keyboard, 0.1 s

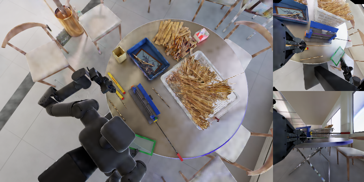R 5 1421 -231, 67 0 75, 0 100 0, 3. L -180 1207 252, 44 85 -29, -80 22 -56, 5. Camera 1450, 0 98 20, 100 0 0

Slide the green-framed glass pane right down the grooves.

R> x3 L> x5
